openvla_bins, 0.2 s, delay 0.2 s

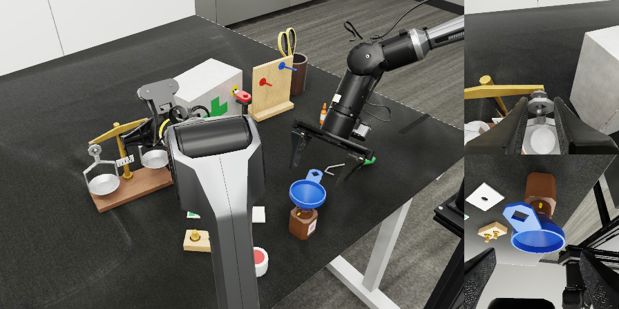R 164 35 805, -38 92 14, 78 40 -48, 91. L -172 -63 889, -47 -17 87, 86 -32 40, 26. Camera 685, -1 -77 -64

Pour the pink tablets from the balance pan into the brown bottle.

128 128 128 128 128 128 220 127 131 130 128 126 127 35
